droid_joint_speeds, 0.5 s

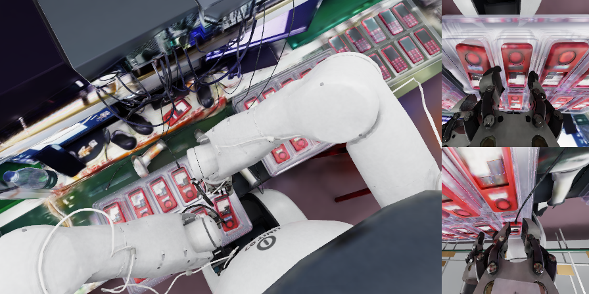R joints 30 -99 -53 -96 120 37 16, 247 16 33, -28 6 -96, -18 -98 -1, 23. L joints -28 -79 55 -133 79 -31 -23, 179 118 23, -1 -2 -100, 4 100 -2, 51. Camera 235 25 849, 16 -10 -98, -51 -86 0

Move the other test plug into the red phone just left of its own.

[-0.03, -0.01, -0.01, 0.01, 0.00, -0.01, -0.02, 0.80, 0.04, -0.02, 0.00, 0.03, 0.00, 0.00, -0.01, 0.58]
